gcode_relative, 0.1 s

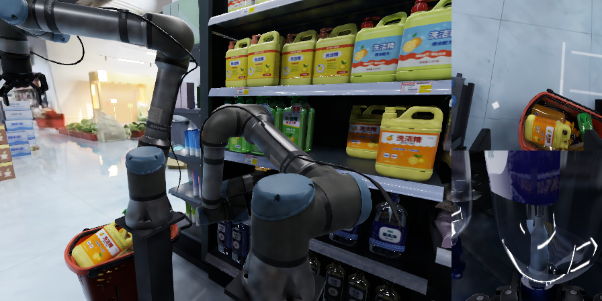R 563 -23 221, 68 -70 21, 72 69 -1, 34. L -184 667 530, 7 36 -93, 99 10 12, 88. Camera -396 -396 538, 77 60 -21, 61 -79 0

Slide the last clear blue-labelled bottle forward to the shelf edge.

T1 G91 G1 X-3.6 Y-0.3 Z-0.2 A-0.3 B0.1 C-1.4 S0.4
